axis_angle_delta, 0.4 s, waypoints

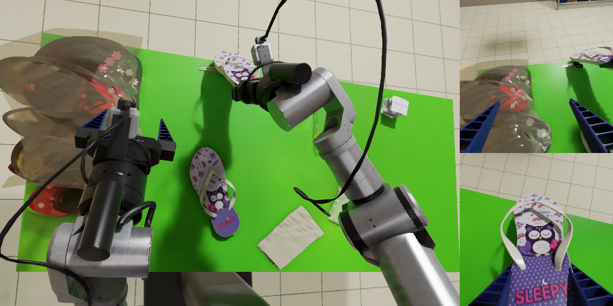R 566 -54 140, 44 10 -89, 22 -98 0, 71. L 441 228 274, 81 -12 -57, -15 -99 -1, 103. Camera 298 196 883, 12 -25 -96, -3 -97 25

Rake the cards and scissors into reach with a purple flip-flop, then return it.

right position: -0.1 0.0 -1.5; rotation: -0.23 0.97 -0.10 2.8; gripper: 3.0
